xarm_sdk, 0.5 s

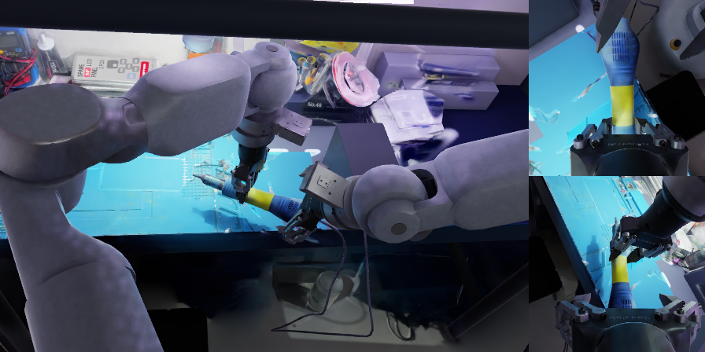R 473 4 128, 56 22 -80, 79 -45 42, 102. L 533 68 65, -3 -4 -100, -87 50 0, 35. Camera -4 212 864, 58 -19 -80, -12 -98 14
right.set_servo_cartesian([473.2, 4.0, 128.2, 152.3, -25.1, 72.6])
right.set_gripper_position(848)
left.set_servo_cartesian([533.0, 67.8, 65.4, 179.8, -2.5, -119.7])
left.set_gripper_position(290)

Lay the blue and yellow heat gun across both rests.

right.set_servo_cartesian([473.1, 4.0, 128.4, 152.3, -25.2, 72.5])
right.set_gripper_position(850)
left.set_servo_cartesian([533.7, 59.6, 68.9, 180.0, -2.2, -120.0])
left.set_gripper_position(4)
